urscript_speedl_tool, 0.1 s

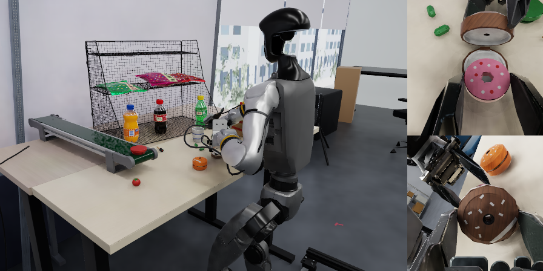R 59 399 1104, -22 19 -96, -67 68 29, 51. L 56 402 1043, -2 49 87, 100 1 2, 37. Camera 443, 0 32 95, 100 -1 0

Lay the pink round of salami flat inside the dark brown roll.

speedl(in_tool([0.000, 0.000, 0.000, 0.00, 0.00, 0.00]), a=5) # right
rq_move(224) # right
speedl(in_tool([0.014, 0.000, 0.068, 0.00, -0.03, -0.01]), a=5) # left
rq_move(255) # left
